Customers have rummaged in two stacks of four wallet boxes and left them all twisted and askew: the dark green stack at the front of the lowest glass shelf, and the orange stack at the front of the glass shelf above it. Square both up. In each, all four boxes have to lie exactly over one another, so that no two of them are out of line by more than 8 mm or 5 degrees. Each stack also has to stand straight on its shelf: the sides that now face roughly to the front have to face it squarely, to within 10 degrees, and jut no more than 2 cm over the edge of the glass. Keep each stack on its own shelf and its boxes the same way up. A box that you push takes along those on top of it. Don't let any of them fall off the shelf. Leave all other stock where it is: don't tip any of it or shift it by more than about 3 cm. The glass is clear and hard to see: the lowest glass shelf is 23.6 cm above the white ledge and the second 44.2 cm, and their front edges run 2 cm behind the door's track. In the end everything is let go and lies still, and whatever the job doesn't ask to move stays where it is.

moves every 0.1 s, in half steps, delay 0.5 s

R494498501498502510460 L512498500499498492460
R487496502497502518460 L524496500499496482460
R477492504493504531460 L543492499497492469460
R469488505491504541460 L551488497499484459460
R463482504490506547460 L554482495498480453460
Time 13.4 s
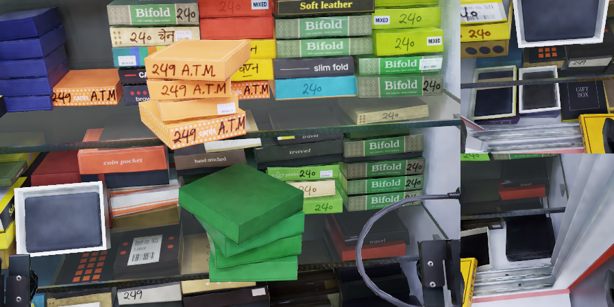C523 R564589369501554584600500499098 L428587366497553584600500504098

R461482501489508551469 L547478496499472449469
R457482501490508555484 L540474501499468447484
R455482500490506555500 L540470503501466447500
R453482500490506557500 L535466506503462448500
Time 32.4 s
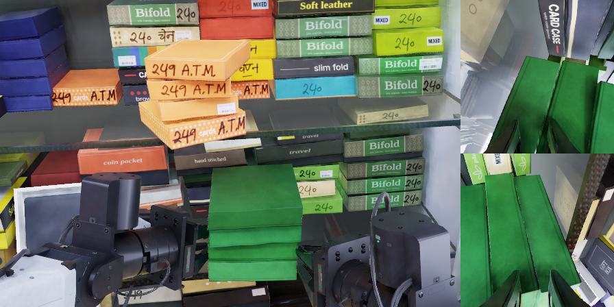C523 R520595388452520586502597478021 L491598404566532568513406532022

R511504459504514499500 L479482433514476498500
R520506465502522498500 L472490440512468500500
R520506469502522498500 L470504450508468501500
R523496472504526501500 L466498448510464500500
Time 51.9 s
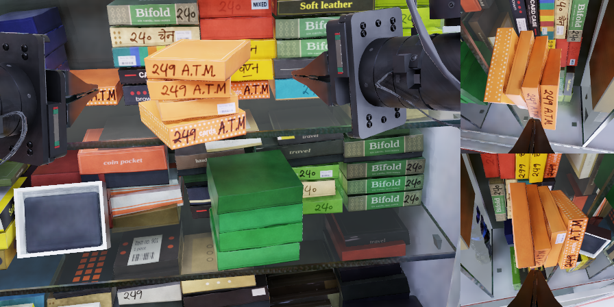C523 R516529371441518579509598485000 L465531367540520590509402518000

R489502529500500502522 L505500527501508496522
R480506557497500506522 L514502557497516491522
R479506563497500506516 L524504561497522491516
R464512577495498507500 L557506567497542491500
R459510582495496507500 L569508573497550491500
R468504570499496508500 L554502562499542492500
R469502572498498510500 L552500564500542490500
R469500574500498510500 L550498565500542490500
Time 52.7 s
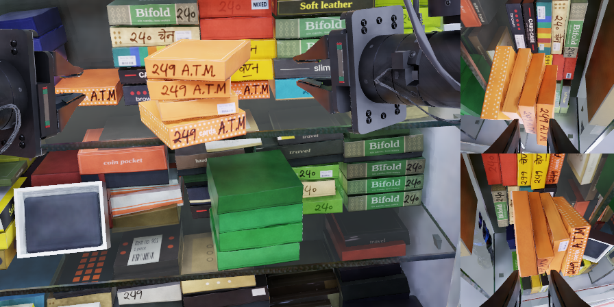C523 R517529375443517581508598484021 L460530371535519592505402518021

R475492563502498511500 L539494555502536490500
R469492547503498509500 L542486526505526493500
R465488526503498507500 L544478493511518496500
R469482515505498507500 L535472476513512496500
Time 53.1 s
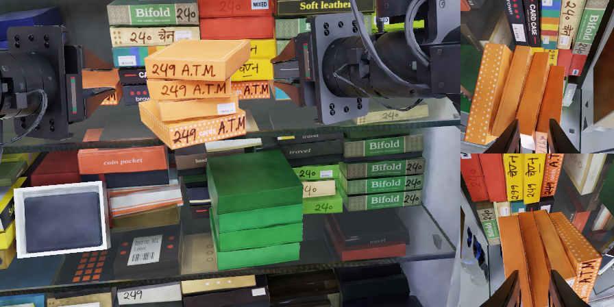C523 R511533389444522580507597478021 L467534385551522583505403523021

R473478514507500505500 L521476475511506496500
R480482519505502505500 L505484481507500497500
R480486521506502503500 L503490484
R480490523 L502498488
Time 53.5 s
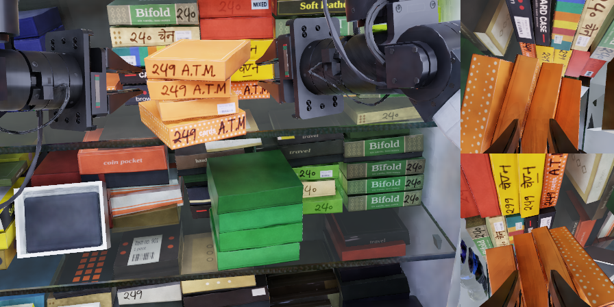C523 R507535398443522579504597476021 L473536394561524575505404526021

R478492521 L502500488
R479492517 L504502490
R482492513 L505506493
R500492510 L492508499
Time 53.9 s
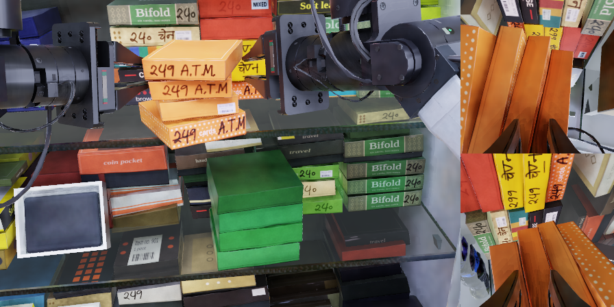C523 R504533399442521579503597477021 L475533389563520575506402521021

R517492505 L477510502
R517504509510484504500 L479522504499490504500
R510516510516468503500 L491532505506480513500
R497526506522454502500 L501538504511472520500
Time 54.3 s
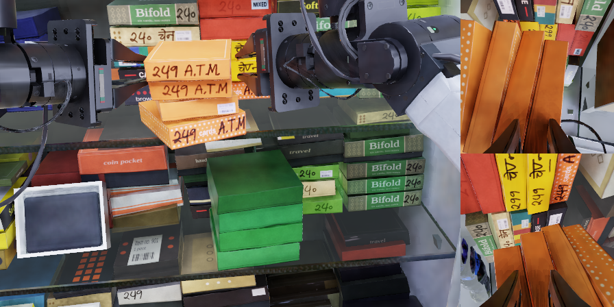C523 R502533401443520580503597478021 L474532388563519576506402520021

R482518501528444503500 L492530513518460523500
R463498492528452503500 L492514521517464517500
R452482486524466502500 L500502524512472510500
R454470486520478501500 L503496519510480504500
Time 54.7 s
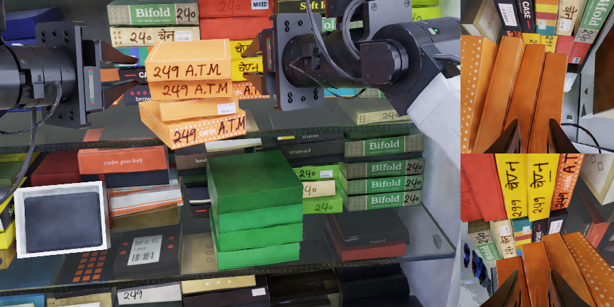C523 R506536403442520579503597478021 L472535388559521578506403521021

R462478497516486501500 L508498510506488501500
R474486512510494500500 L510500502504492501500
R475488516510494500500 L511500496502494498500
R478490512508494499500 L511502498
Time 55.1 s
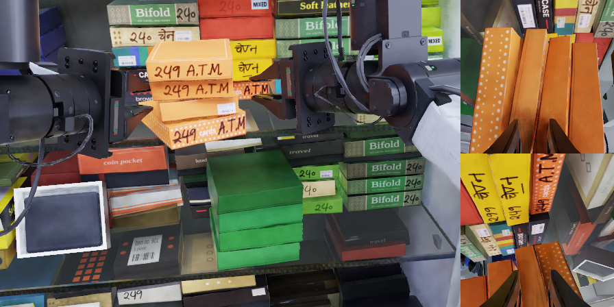C523 R505541405428515568505599484021 L475539387548521585513402517021

R481490507508496499500 L510502500
R499490506508496499500 L494504501
R515490507508496499500 L480506501
R517494497505496497479 L480510511497498495479
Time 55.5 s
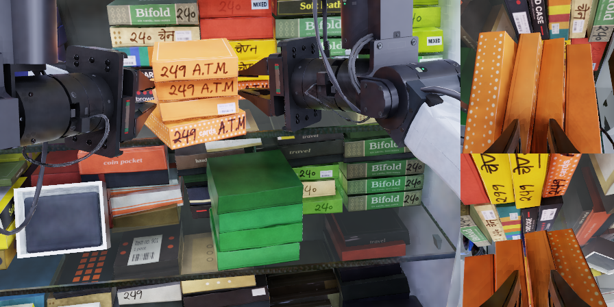C523 R501539405425512565505599487021 L476538387544520588515402515021

R513498486503496492479 L488512520497498493479
R502502476502496490492 L503518527497500493492
R501502472502496490500 L507520532495500493500
R503500472501496492500 L507514532497498493500
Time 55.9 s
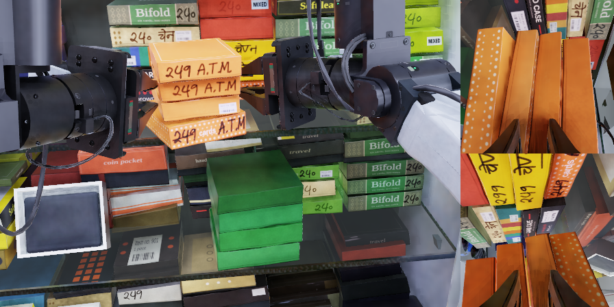C523 R501539406425512565505599487021 L475538386542519589514402515021

R505498472501498492500 L505508529497498491500
R502496474501498492500 L504508525499498492500
R502498474503498492500 L502510525499496492500
R502498476503498494500 L504510525497498493500
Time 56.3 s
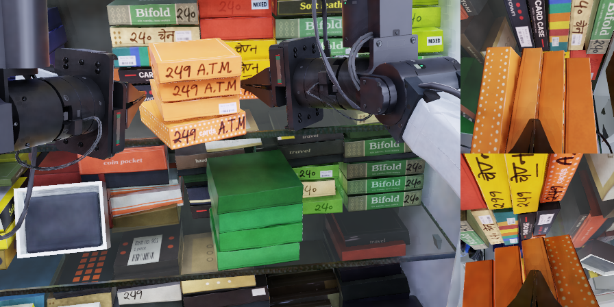C523 R502540406425514565507599486000 L472539388540520590513402516000

R501498482 L503506521499498494500
R500498488 L501504516
R499500492 L503500509
R499502494 L503502507
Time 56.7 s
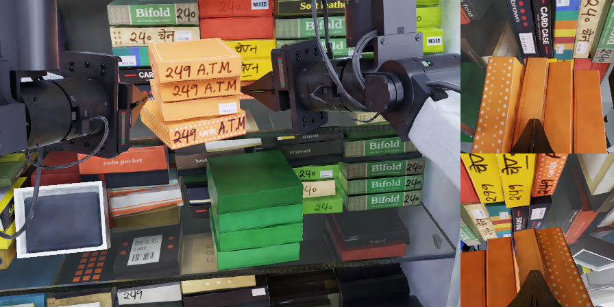C523 R503541403425518564510598485000 L472541391538520590511402517000

R499500494 L503504507
R499500496 L503504507
L503504505
hold
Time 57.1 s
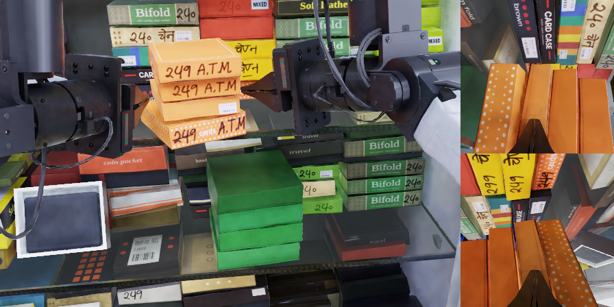C523 R503541401425518564511598485000 L472541393537520591510402517000

hold
hold
hold
hold
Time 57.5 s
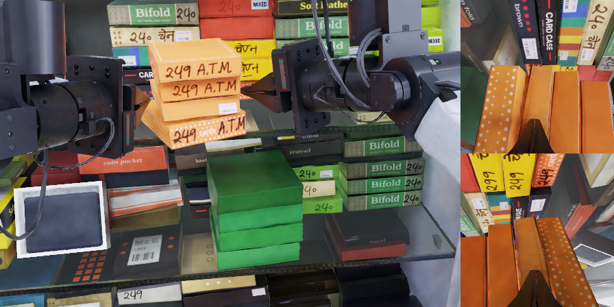C523 R503541401425518563512598486000 L472542394538520591509402518000

hold
hold
hold
hold
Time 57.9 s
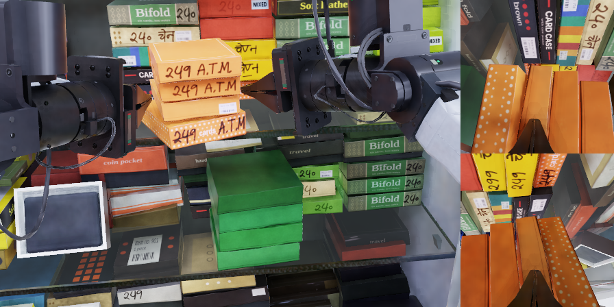C523 R503541400425518564512598487000 L473542394538519590508402517000

hold
R488496498500496500500 L511500498500496500500
R478494496500492500500 L521498497500492500500
R471494489500494500500 L529498495500492500500
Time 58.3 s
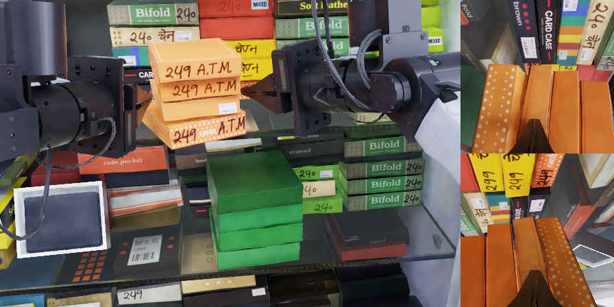C523 R503541401425518564512598486000 L473542394538519590508402517000

R472492485 L529500499498492500500
R483492483 L523500498
R484492477 L523500494
R485492471498490502500 L522498488
R485492467497490504500 L525500486498508500500
R486492465497488504500 L525500484498510500500
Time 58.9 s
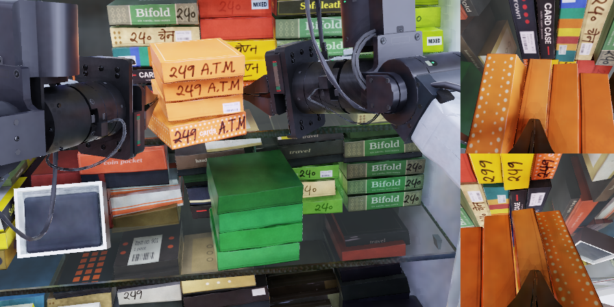C523 R501541400425518563513598487000 L475542393535519592508402517000

R486492465497488504500 L525500484498510500500
R503492482499486504500 L502500488498510500500
R521492497499486504500 L477500492498510500500
R519498497496474501522 L483504481497500495522
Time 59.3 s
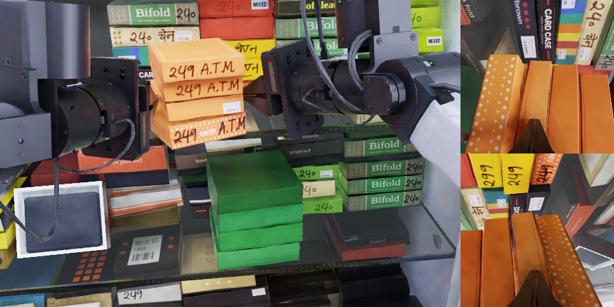C523 R501541400427519566514598487000 L475542392530519593507402517000

R514504492493464495522 L496512467495490493522
R498508486492454490516 L513522458494482489516
R493514481490450490500 L502528466490470488500
R480516474489460492500 L496524489491468492500
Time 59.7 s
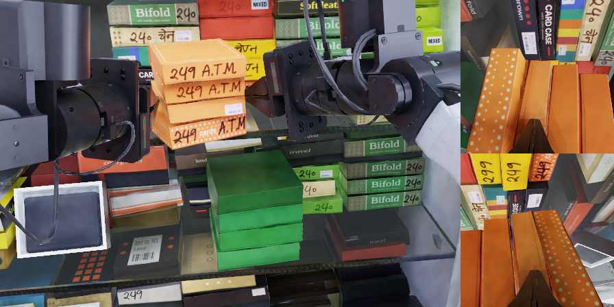C523 R502541398427520565514598486000 L475541391532519593507402517000

R469514470492472497500 L497516506492472497500
R468508476494482499500 L502514511496478501500
R470500487498488502500 L510510504496486501500
R480498501498494502500 L513506496498490502500
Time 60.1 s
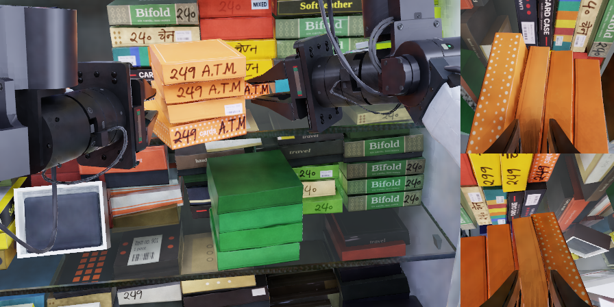C523 R506541399420523556518597486021 L476541385533517593501402517021

R484498509 L513504494498494502500
R484498507 L513502494
R484498507498494502500 L513502496
R496496510498494502500 L503502494
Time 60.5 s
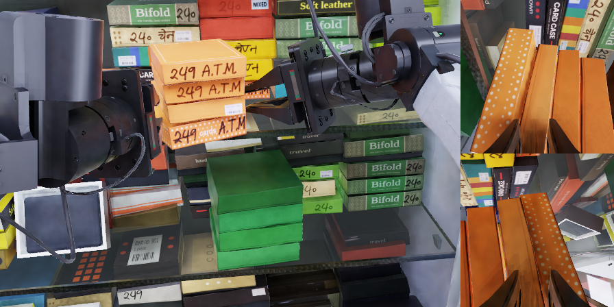C523 R502543397415527545522596485021 L477543383524517596495402519021

R508496514 L492502488
R515496505500494502500 L492504478
R521496496500494502500 L497508473495502505500
R530490467503504505500 L506502452499500506500
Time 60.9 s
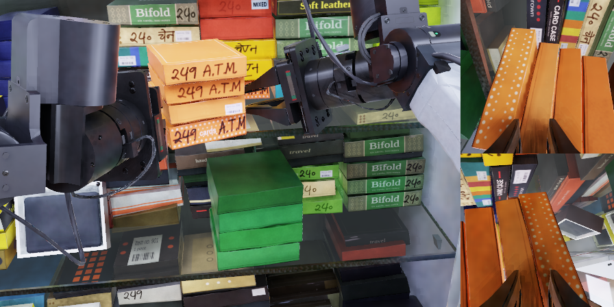C523 R502543398415527545523596485021 L478543382521517596494402518021

R539484442505512509500 L509496439503496507500
R538478432508516510500 L506492442503492507500
R541458428514524513500 L495484446507484507500
R539456440516528515500 L490478450509480508500
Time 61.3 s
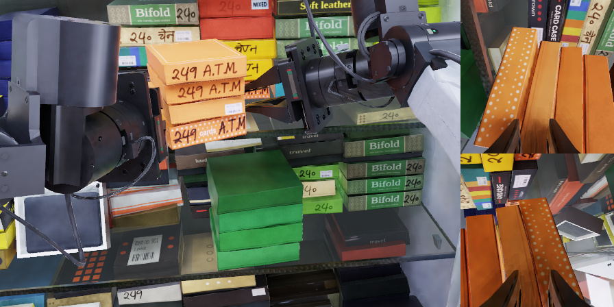C523 R503543399415527545523596485021 L478543381522517596494402519021

R528474466508524512500 L486484463507480507500
R509474485508532514500 L487484492508478510500
R492472499509538516500 L494484513512478512500
R479474506509544518500 L504480523514484513500
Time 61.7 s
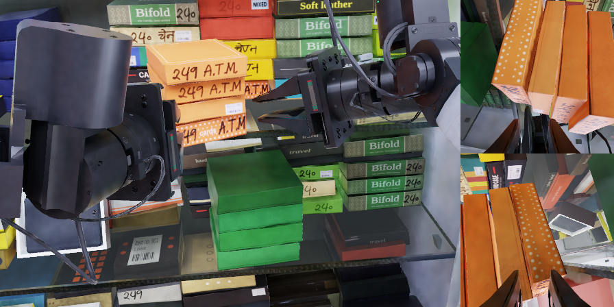C523 R508543390417525549520597485021 L483542371528516595496402518021

R489464514513548518500 L509476528514488511500
R500458526513550518500 L515482529512490512500
R512468535509544516500 L515486519508494512500
R513474533508540514500 L516490513506498511500
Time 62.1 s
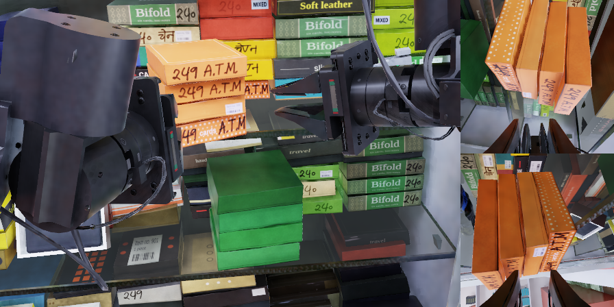C523 R510539380421517559514598490021 L484539365524512596495401514021

R510478526506534513500 L516494513506500511500
R503476517506528513500 L516494515504500511500
R502476514506526513500 L518496515504500511500
R501478516506526511500 L520496514504500511500
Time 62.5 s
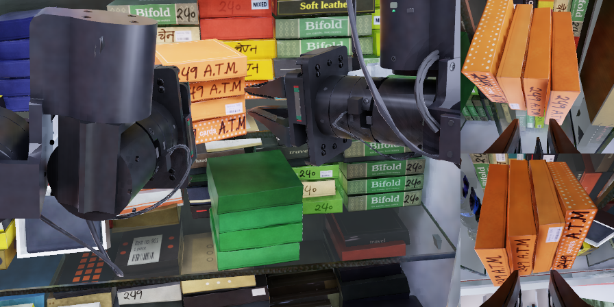C523 R504537377429510569508599494021 L485536370517507598496400508021

R497482516506526511500 L518496513504500511500
R499486516505520509500 L515498509502500511500
R503492517501516506500 L513504506502500511500
R507492517501512506500 L513506504500502510500
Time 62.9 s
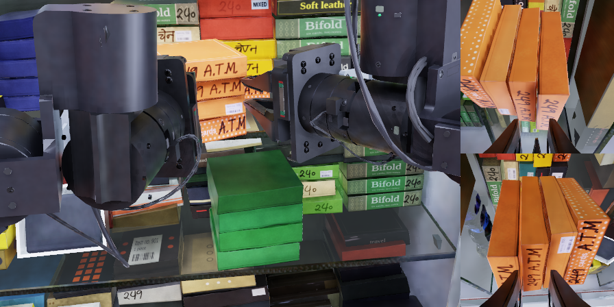C523 R503535378438505578504600496021 L486534372516504599497400505021

R504494513499508506500 L512508502500502510500
R498494510499504504500 L508508501498502510500
R497498508 L508508501498500510500
R497498506 L508508501498500510500
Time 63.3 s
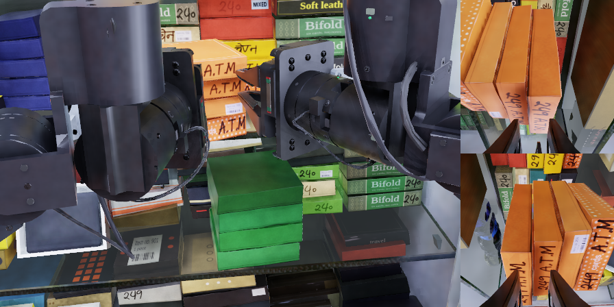C523 R503533379445501583501600499021 L488532373515502599497400502021

R500494502 L506508501499500508500
R502494500
R502494500
R502494500
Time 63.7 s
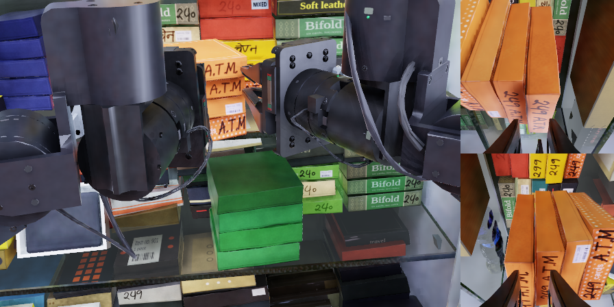C523 R503533380447501585500600499021 L488532374515501599498400502021

R500496498 L498498498
R500496498 L498496498
R500496498 L496496499
R502496498 L496496499
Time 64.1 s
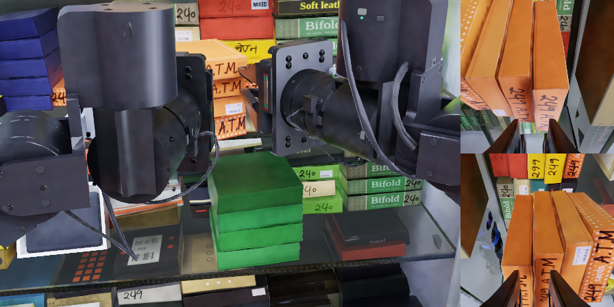C523 R503533380447501585499600499021 L489534374515503599502400502021

R500496498 L496496499
L498496500
L496496499
L498496500
L498496500
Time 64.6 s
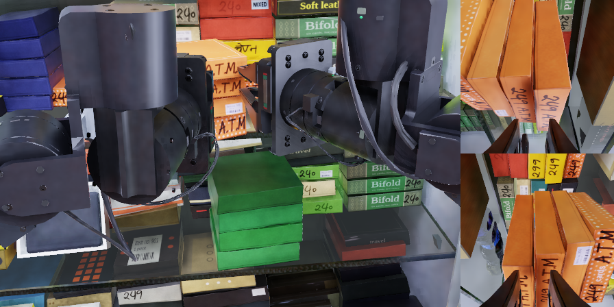C523 R503532380447500585499600499021 L489534374515503599502400503021

R495504491500496500500 L488498498500496498500
R493504484500492500500 L480500497500494500500
R491504494500494500500 L479500506500494500500
R488506508 L480502519500494500500
R487506516 L485506526
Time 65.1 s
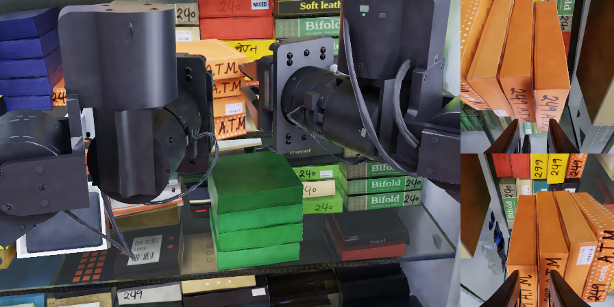C523 R503532380447500585499600499021 L489534374515503599502400503021

R484508522 L493508527
R484508522 L503508517
R484504522 L508508510
R487502514 L508508512
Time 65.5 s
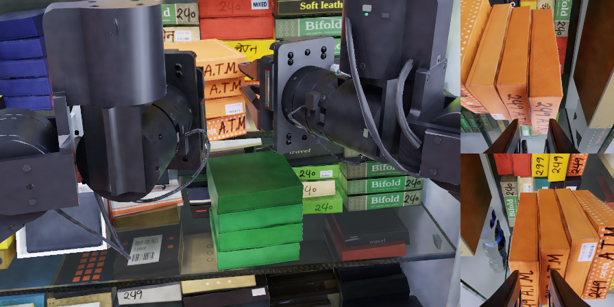C523 R502531379446499584498600500021 L486532374513502599500400502021

R490502508 L505508517
R497502495 L504508515
R500502486 L508508510
R503502482 L513508496
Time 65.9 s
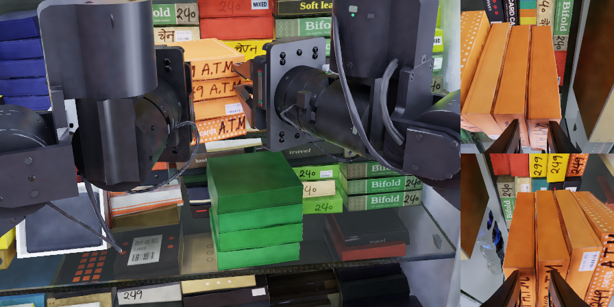C523 R501532382446500584499600499021 L484532377511502599500400502021

R505502481 L515508486
R508526487 L515532486
R511554498 L512554492
R506556513 L505550509
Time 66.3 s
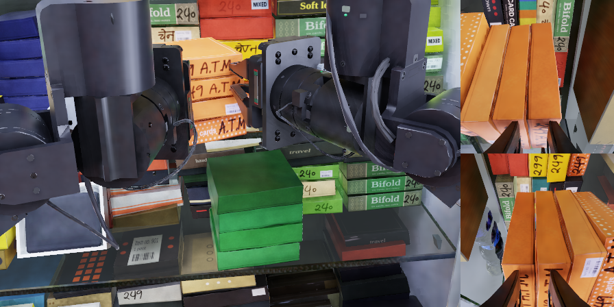C523 R500532384446500584499600499021 L483532378511502599500400502021

R498536526 L503528521
R494508525 L502508525
R489506514 L501508527
R488508512 L509510518
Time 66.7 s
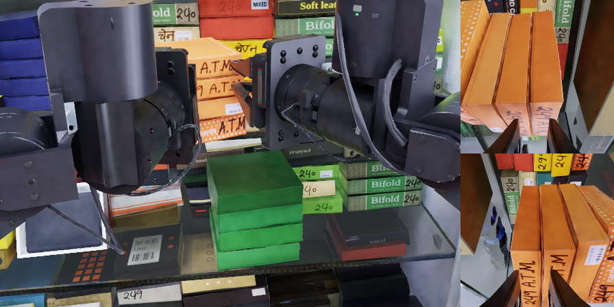C523 R501534381444499583498600500021 L485536376514503599501400503021

R487506518 L514514513
R489508516 L518514503
R490510512 L519514497
R497508493 L519514493
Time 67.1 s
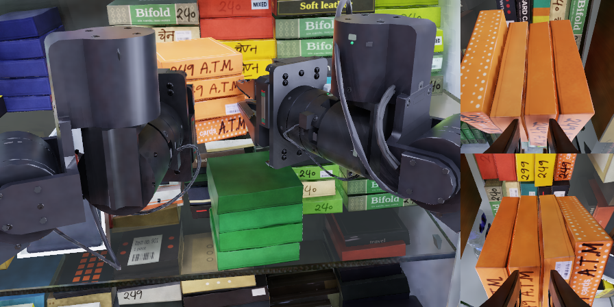C523 R502537384446500584499600499021 L484538378511502599500400502021

R501508480 L518516491
R503530482 L515534496
R508550487 L512552502
R506552511 L510548514
